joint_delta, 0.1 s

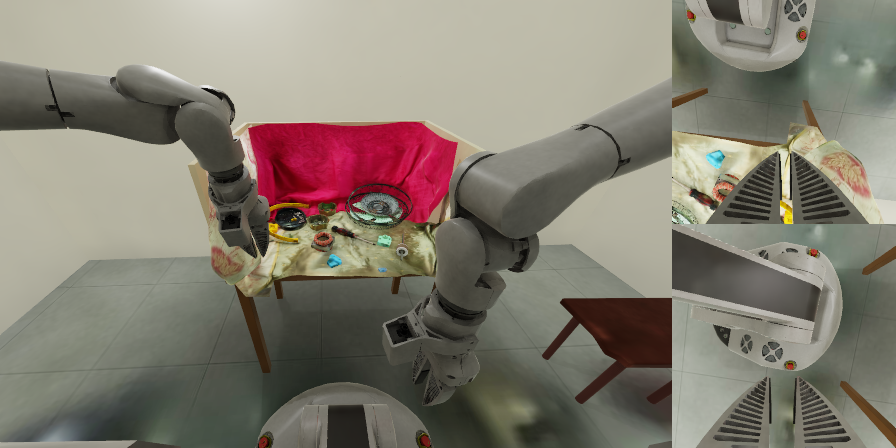R joints 44 -46 -121 -151 89 -69 -3, 100 -139 106, 0 0 -100, 98 18 0, 28. L joints -51 63 121 -119 12 -24 -70, 360 215 225, 28 1 -96, -17 99 -3, 10. Base. Camera -118 25 614, 84 0 -54, -1 -100 0

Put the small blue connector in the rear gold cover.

R500500500500500500500499 L500500500500500500500501 B510500500
